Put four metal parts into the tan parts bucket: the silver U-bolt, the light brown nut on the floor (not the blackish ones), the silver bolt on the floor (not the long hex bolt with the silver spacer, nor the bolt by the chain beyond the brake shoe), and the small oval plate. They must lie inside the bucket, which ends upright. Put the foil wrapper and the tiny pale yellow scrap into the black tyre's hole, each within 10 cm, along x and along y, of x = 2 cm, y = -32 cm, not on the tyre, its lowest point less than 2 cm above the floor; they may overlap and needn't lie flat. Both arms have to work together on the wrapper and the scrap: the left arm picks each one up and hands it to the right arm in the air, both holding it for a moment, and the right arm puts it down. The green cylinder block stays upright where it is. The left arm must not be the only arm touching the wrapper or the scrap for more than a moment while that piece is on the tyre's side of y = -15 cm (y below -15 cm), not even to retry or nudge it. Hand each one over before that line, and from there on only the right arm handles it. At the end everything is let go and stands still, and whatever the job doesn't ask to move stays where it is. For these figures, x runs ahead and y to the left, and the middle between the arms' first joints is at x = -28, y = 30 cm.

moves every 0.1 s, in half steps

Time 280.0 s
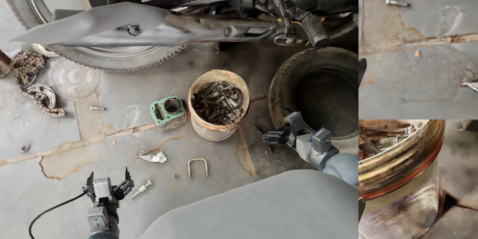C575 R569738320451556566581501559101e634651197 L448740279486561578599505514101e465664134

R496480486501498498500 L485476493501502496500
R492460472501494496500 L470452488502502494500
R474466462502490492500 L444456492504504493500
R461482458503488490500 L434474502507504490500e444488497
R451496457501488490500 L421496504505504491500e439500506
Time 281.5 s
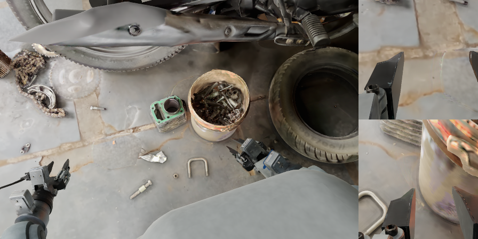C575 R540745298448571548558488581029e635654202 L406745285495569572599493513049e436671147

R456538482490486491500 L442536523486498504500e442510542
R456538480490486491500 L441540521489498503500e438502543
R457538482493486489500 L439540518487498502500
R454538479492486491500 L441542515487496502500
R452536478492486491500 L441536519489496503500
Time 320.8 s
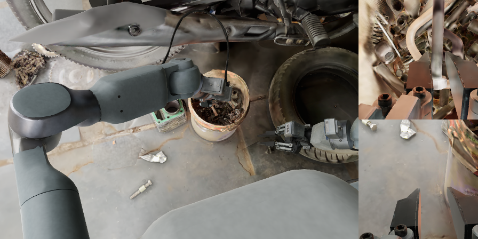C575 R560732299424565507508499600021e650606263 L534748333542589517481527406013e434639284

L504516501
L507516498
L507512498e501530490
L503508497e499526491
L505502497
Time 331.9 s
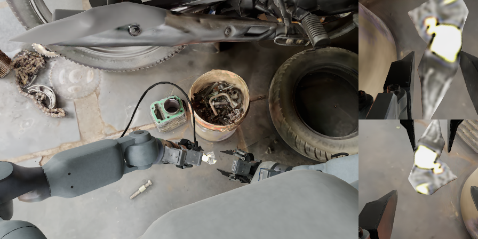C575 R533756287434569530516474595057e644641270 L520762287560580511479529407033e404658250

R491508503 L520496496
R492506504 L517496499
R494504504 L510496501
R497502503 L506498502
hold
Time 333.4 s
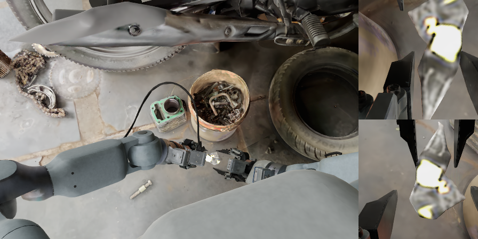C575 R529759288434569530516474595057e642645271 L523762287560579511478529407033e405659251

R489512507
R492510506
R492510506
R491510508
R492510506
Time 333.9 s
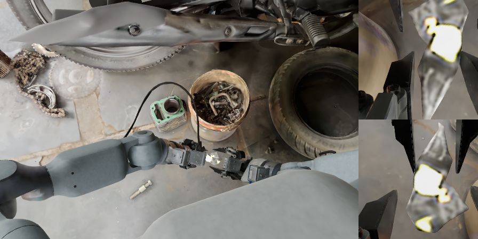C575 R527761289434569530516474595057e640648271 L523762287560579511478529407033e405659251

R495506503
hold
R500500500500500500460
R500500500500500500460
R500500500500500500460
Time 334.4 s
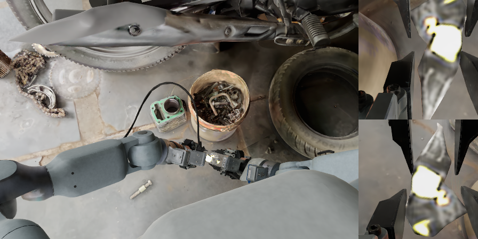C575 R527762290434569530516474595043e640649272 L523762287560579511478529407033e405659251

R501500498500500500460
R500500500500500500460
R500500500500500500460
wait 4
L500500500502502501516
L500500500502502501516
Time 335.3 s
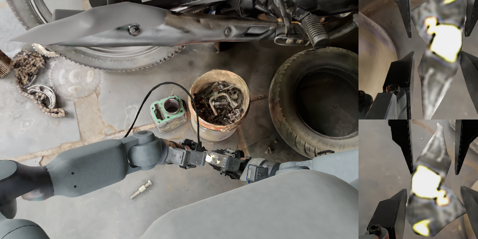C575 R527762290434569530516474595042e640649272 L523762287560579511478529407034e405659251

L501500498500500500514
L499500497500500500505
hold
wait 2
R524488497499502497490 L484490499
R550474495499504497490 L469478498497500501500
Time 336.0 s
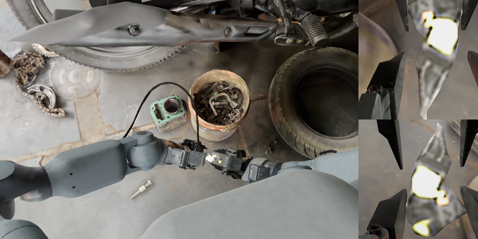C575 R530760290435570530516474595042e641646271 L521761286560579511478529407047e404658250

R565474500499508497490 L458476501497498503500
R566482502499510497490 L458478506497496501500
R567488509499510497490 L456484507497494501500
R568490511497510497490 L455490511497494503500
R567492515499510497490 L455492509497494503475
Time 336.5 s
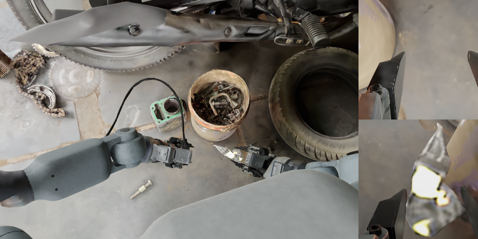C575 R546756292439571535524475594042e646633269 L510757287558581511481526405044e398652246

R567492515499510497490 L455494511497492503475
R570496516499510496490 L455498511495492503482
R571498521499512496490 L456500513495494503495
R569498522501512498490 L453504516497492503500e488498477
R569498522501512498490 L451506516496490505500e487498475
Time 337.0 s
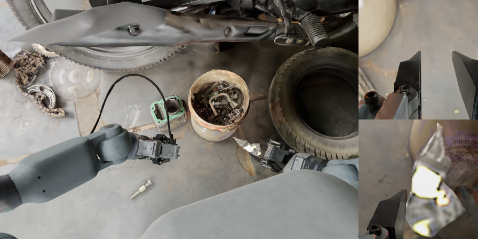C575 R561754297443572540531475591042e648624268 L500757289555583511485522404024e394649242

R570500523501512496490 L452510512494490504500
R570498525501512498490 L451510514494492504500
R569498526501512498490 L449510515496492505500
R571500529501512498490 L451508516497492503500
R566500530502512501490 L453510514497492503500
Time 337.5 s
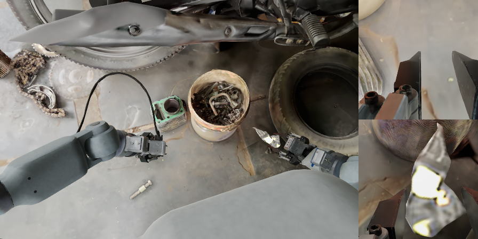C575 R579754305449572547542474587042e649618266 L489759292551585511492517402024e392648238

R568500530502512501490 L453512516496490505500
R569502533503512499490 L455510515496490505500
R569502535503512499490 L453510516496492505500
R567502534503512499490 L449512515496492505500
R566504536503512499490 L448512517497490503500e497504484
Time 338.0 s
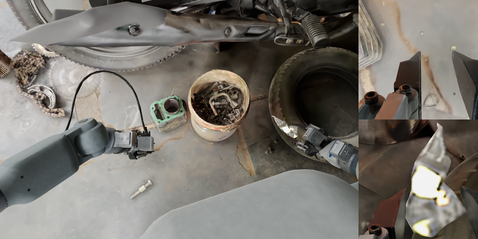C575 R595754313454571554552472581042e649615266 L478762295547587511498514401024e391647237

R566508536501510498490 L451514516497490503500e497506484
R566510538501510496490 L453516514496490505500
R564510542504512495490 L454516513494490504500
R562510541504512495490 L451514514494490504500
R559516538502510494490 L449514515496490505500
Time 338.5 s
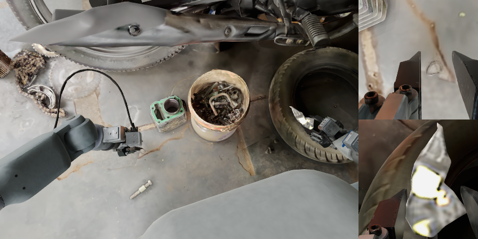C575 R610757321462572558559470575042e649616266 L468766298543590511505510401024e390647235

R561518540502510494490 L451514514497490503500
R559520538501510492490 L449514515497490503500
R560520536501510490490 L447516515496490505500
R560524536501510490490 L449516515496490505500
R560528534499510489490 L451514514497490503500
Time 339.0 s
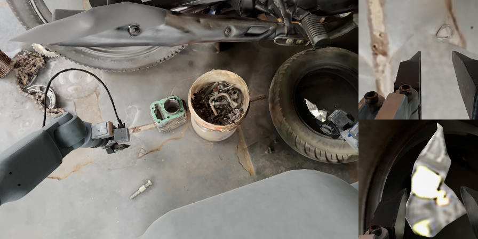C575 R625763329473574561563466569042e649620267 L456769301539591512513507401024e390647234

R560530534500510487490e501528492 L451514516497492503500
R558530535502510488490e499532489 L451516514496492505500
R556536528499510489490 L450518513496490505500e504512495
R557540527499508489490 L455518515497490503500e504516495
R553540530500508487490 L456526513497490503500
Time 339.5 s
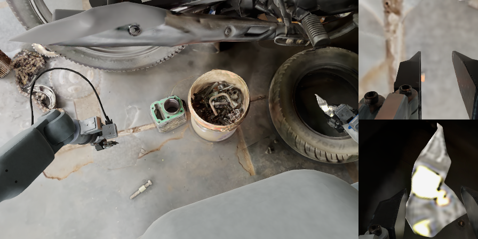C575 R638772336486577562565460565042e648629266 L445774304535593512520505402024e391649234

R551542531500508487490 L458530512497490503500
R539542529501508492490 L465530510497490503500
R532540525502506494490 L472528508499492504500
R527532521502504494490 L480524508499494504500
R519516514 L490514505
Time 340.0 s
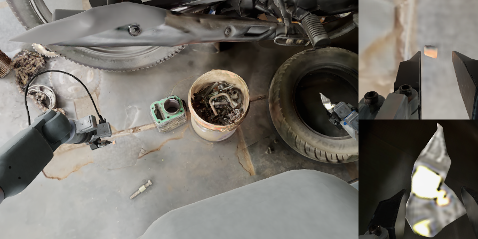C575 R645781342494577563566456561042e645640266 L439780306532594512525504403024e393651236

R511514512 L494512504
R507518511 L495514503
R505520510501500498490 L497514503
R505514510 L497512501
R506512508 L499512502
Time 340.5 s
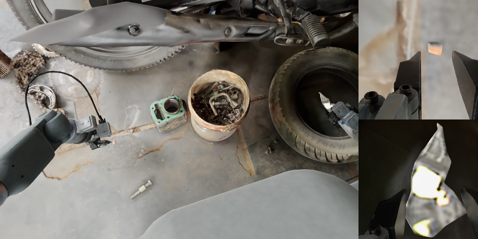C575 R647786343495577563565455561042e644645266 L438783307531594512526504403024e394653237

R506512506 L499512502500498500500
R506512508501502498490 L497510501
R503510509 L497510501
R500504506 L499506502
R503500505
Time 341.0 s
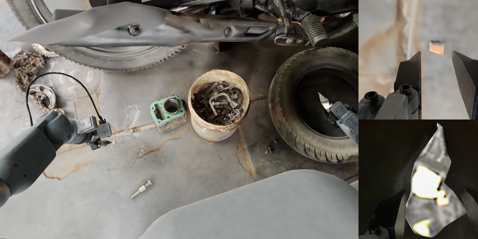C575 R647788344496577563565455560042e642647267 L437785307531594512526504404024e395654238

R503498503
R503498503
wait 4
R500498500500500500516 L502514501500504500500
R500498500500500500516 L504526499498506499500
R500498500500500500514 L504530495497508501500
R498500499500500500505 L496520492
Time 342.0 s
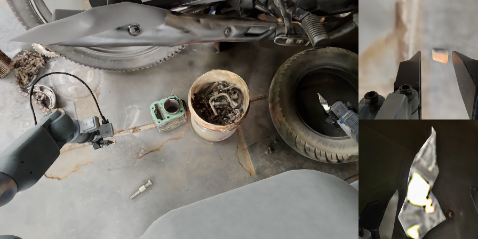C575 R647788344496577563565454560056e642647267 L439789308532594511523504403024e397657240

R498498499 L498514493
L499514496
R500496500 L502518494
L499518496500502500500
R500498500 L499518496
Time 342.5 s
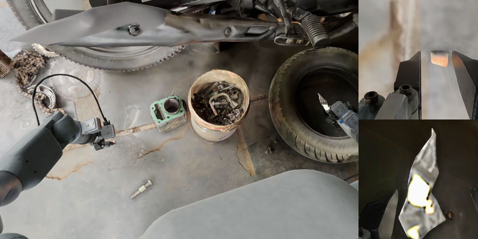C575 R647788344496577563565454560056e643647267 L439792307532594511522504403024e399659241

R500498500 L499516497499502502500
L499510496
L497506497
L497504497
L497502495
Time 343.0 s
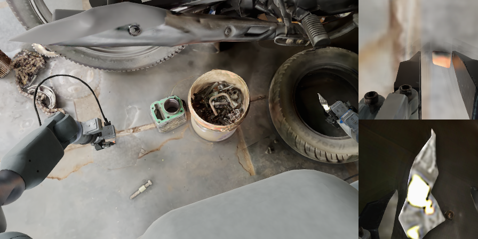C575 R647787344496577563565454560056e643647267 L439793308532594511522504402024e400660242

L499502496
L497502495
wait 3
L501502496
L500504494
L498506493
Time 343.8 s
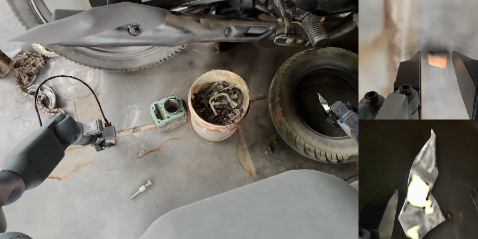C575 R647787344496577563565454560056e643647267 L439794307532594510521503402024e400660242

L497508497
L496506499
L496504499
L497504497497500501485
L497504497497500501485
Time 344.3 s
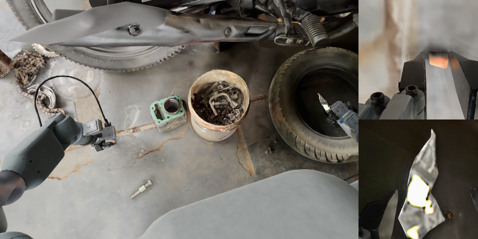C575 R647787344496577563565454560056e643647267 L439794307532594510521504402016e400660242

L497504497500500500489
L497504497
L497504497
L497504497
L499504497499500502504
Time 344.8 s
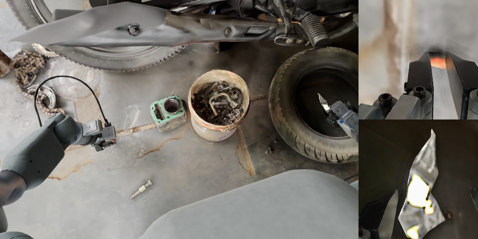C575 R647787344496577563565454560056e643647267 L439794307532594510521504402013e401660242

L499502497
L497502495
L497504495
L497504497
L499502497
L497502497
L497504497
L497504497
L497502497
L497502495
L497504495
L497504497
R495472490499500502500 L504484493501500498500
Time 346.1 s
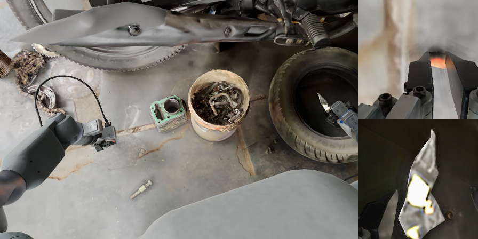C575 R647787344496577563565454560056e643647267 L439794307532594510521504402013e400660242

R489446482498500506500 L511468491503502497500
R477440474495498509500 L525460493506504496500
R459448470496498513500 L537460501508506494500
R445454468494498519500 L545464498509506492500
R441458466491498520500 L543466497511506493500
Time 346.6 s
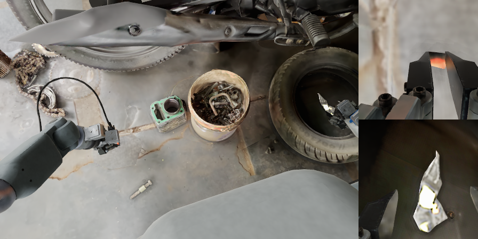C575 R642774339489578561569462562056e648631266 L445788303535593513518507402013e396656237

R441462468491498522460 L545470496511506493500
R437466467493498523460 L547472496509506492500
R439470468493498523470 L548474494509506492500
R437474467491498522489 L548474494511504493500
R438476470491500522500 L549476492511504493500
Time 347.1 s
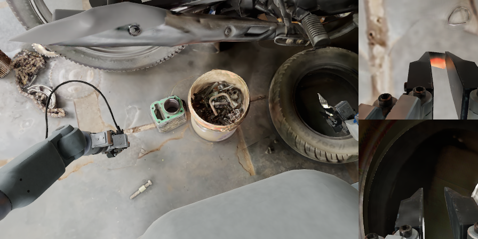C575 R627764332472579555574482564017e649620266 L456782301541589520514515402013e393654232

R436478469491500522500 L549476492509506492500
R435480468491498522500 L546476494509506492500
R435480468490498524500 L545478496511506493500e497508478
R433482466490498524500 L549480492511506493500e499510477
R435484467491498522500 L551478493511504493500
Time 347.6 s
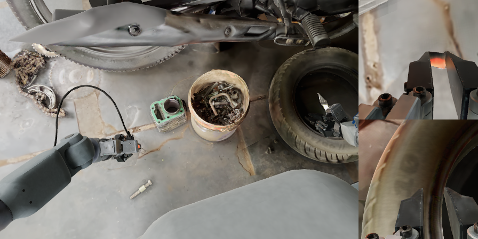C575 R611759325455575548575502566017e649617266 L467778298547585524510523403013e392655228

R433486466491498520500 L548478494511504493500
R433488468491498520500 L546480494511504493500
R431490465489498520500 L544480493510504495500
R433492466490498518500 L547480492510506495500
R431496465492498518500 L549482492511506493500
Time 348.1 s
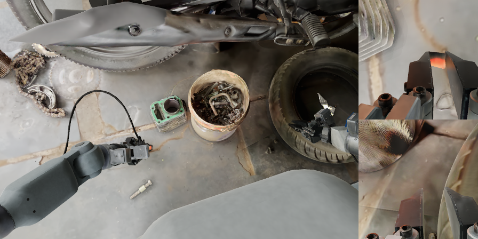C575 R595757318443570542573520566017e649618266 L477774296551580530507531405013e392656225

R432498463492496518500 L547484490509506492500
R433502462493496517500 L548484488508506494500
R432504463493498517500 L551482491511504493500
R430504463490498518500 L554482490511504493500e507516485
R432502463490498518500 L553482485510506495500
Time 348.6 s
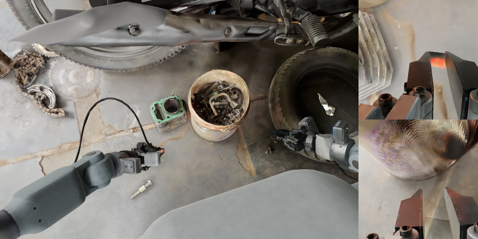C575 R578757310432564536567535566017e649624265 L488771293556575535505539408013e393659223

R433502466493496517500e501536484 L552478494511504493500
R432502463492496518500e500540479 L552478496511504493500
R435502467489498520500 L551482493510504495500
R438502470490498518500 L554482490510504495500
R438502472492498518500 L554482490511504493500
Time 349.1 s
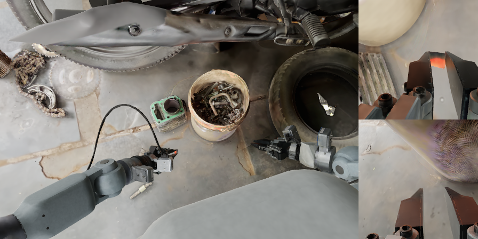C575 R561758301421554529558550564017e648634262 L500767291560569540504547412013e395662222

R436502471491498520500 L552482489511506493500
R435504473490496518500 L549484491510506495500
R436504475490496518500 L551482491511504493500
R434502477492498518500 L551484491511504493500e515522492
R434504477492498518500 L549488491510504495500
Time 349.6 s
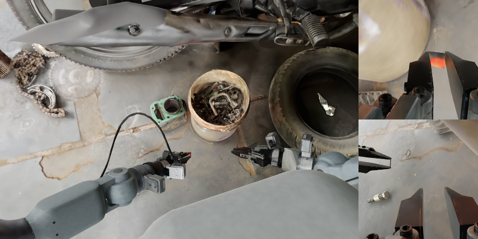C575 R544759294412542523547564561017e645645260 L511765288565562543502555417013e397666222

R461504485494498511500 L532488500508502496500
R467506492496498507500e490530484 L529488501505500497500
R464508493496498507500e488534484 L529490501507500498500
R457504488495500509500 L536488499508502496500
R479504493498500506500 L521494498
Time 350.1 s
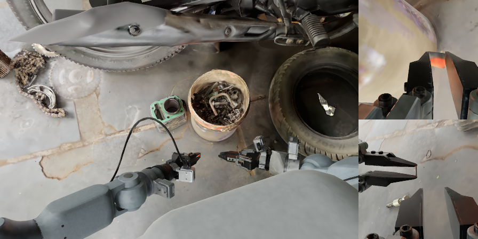C575 R535760292409536520541570559017e642653258 L518763287567558546503560420013e400669222

R482504498 L515496500
R481508500499500502500 L514496502
R477506499 L516496503503502499500
R484506499499498502500 L515496500
R485506500 L512496502
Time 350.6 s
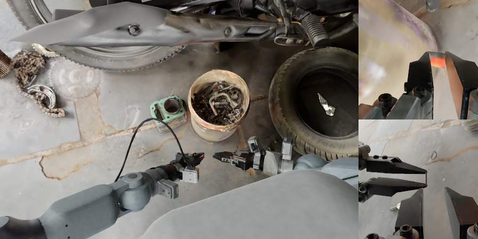C575 R530761292408535520539571558017e641657257 L521763287567558546502561421013e401671222

R485504500499500502500 L512498502
R484504497497500503500 L511498504
R488506498 L510498501503500499500
R494504500 L506498502
hold
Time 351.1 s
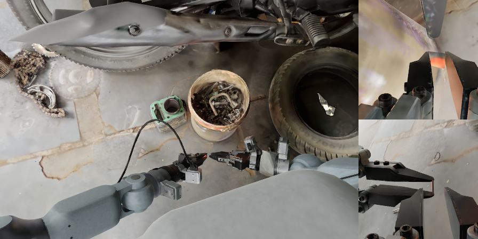C575 R528762292408534519538572558017e639659257 L523763287568557547503561421013e402672223

hold
L499500504
L499500504
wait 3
R493502502
R487504502
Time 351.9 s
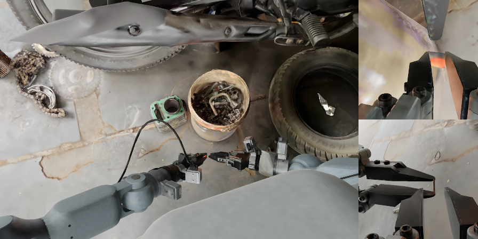C575 R527762292408533519538572557017e639660257 L523763287568557547503561421013e402672223

R484506503
R487508502
R489508503
R489508503
R492506504
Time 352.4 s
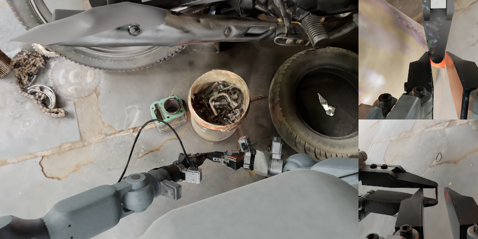C575 R523763292408533519538573557017e637662257 L523763287568557547503561421013e402672223

R497502501
hold
R500502500500500500483
R500502500500500500483
R500500500500500500491
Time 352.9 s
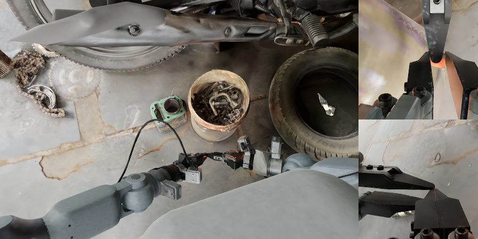C575 R523764292408534519538572557001e637663257 L524763287568557547503561421013e402672223

hold
hold
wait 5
L500500500500500500516
L500500500500500500516
L500500500500500500512
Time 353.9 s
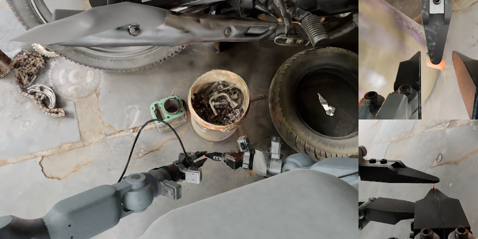C575 R523763292408533519538573557001e637662257 L523763287568557547503561421025e402672223

R502502501
R502502501
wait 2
R530496503501498496500 L488490492
R558490508501498490500 L478480484
R573490515502498486500 L471474480
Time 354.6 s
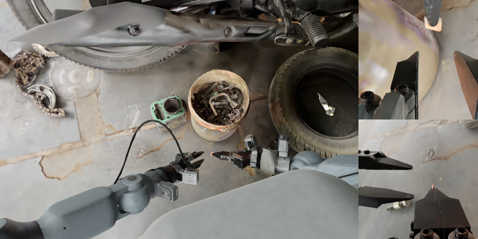C575 R531763293409537518540570559001e640657258 L520761286567557547503562421027e400669221

R565488519502500488500 L474472477
R564490523502500486500 L481478479
R565492525501498484500 L489484482
R563492526501498484500 L490486484
R564492531503498484500 L488488486
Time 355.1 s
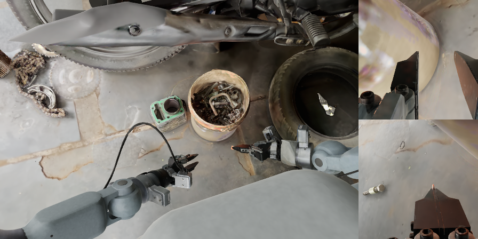C575 R546761298414548517548564560001e645645261 L516756283567557547503562421027e396665217

R562492530503498484500 L488488484
R562492530501498484500 L490488484
R560492530501498484500 L490486484
R560492534503498484500e510462501 L488486484
R560492534503496484500e509464499 L488488484
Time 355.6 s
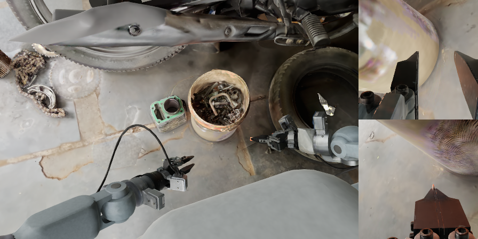C575 R564759306423561516556555562001e648632263 L512753281567557547503562421027e393661214

R562494530501496484500 L488488484
R564496531501496484500 L490488484
R565496532502496482500 L490488484
R566496536502498482500 L490488484
R564496535502498482500 L488488484
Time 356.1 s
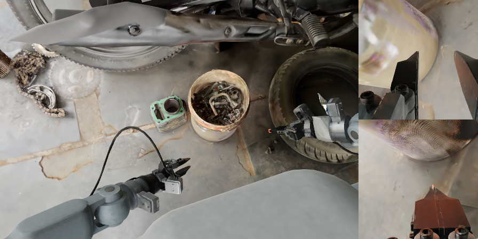C575 R580758313433573513562545564001e649624265 L508750279567557547503562422027e390658212

R567496534502496482500 L494494487
R566494536501496484500 L501498492
R567494538501496484500 L502498492
R566496538502496482500 L502500492
R565498540500496481500 L502500492
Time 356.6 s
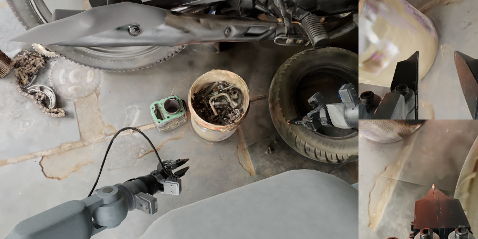C575 R596757320445583510565535567001e649619266 L508750278568557547503562421027e390657211

R563500539500496481500 L502500494
R564504542500496481500 L502500494
R565510540500494481500
R561520540502494482500
R557528537502496482500
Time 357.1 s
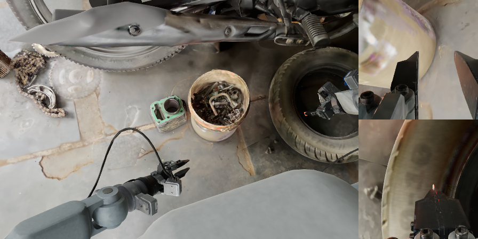C575 R612761329460591507566524571001e649622266 L508750278568557547503562421027e390656211

R554536534502496482500
R552540535502494482500
R547544532502496482500
R542546532503496484500
R538554527503496484500e485564501
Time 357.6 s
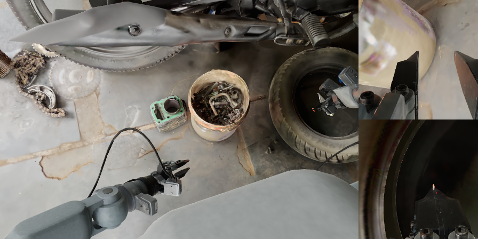C575 R624772336475597506565512575001e647634267 L508750277568557547503562421027e390656211

R537558522502496486500e480566502
R519536512500500494500
R515532511501500496500
R513536513502498494500
R509542505
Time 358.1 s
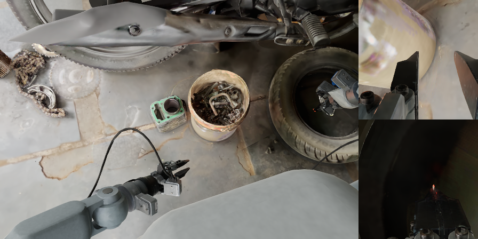C575 R628782339482598506564507577001e643645268 L508750277568557547503562421027e390656211

R506524506
R506518506501500498500
R503520505
R497522501
R501518503
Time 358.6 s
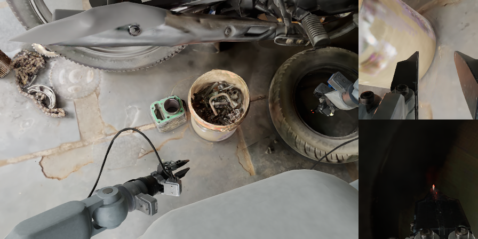C575 R629788339483598506564506577001e640650269 L508750277568557547503562421027e390656211

R503514503
R501514504
R499516502
R499514502501500498500
R500508500
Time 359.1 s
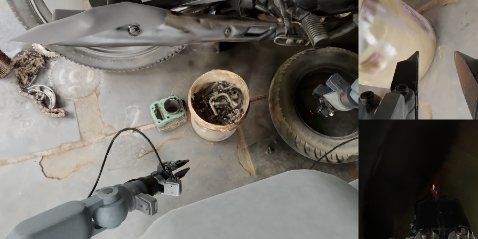C575 R629791340483598506564506577001e638653270 L508750277568557547503562421027e390656211

hold
hold
hold
R497498501500500500516
R497498501500500500516
R497496501500500500513
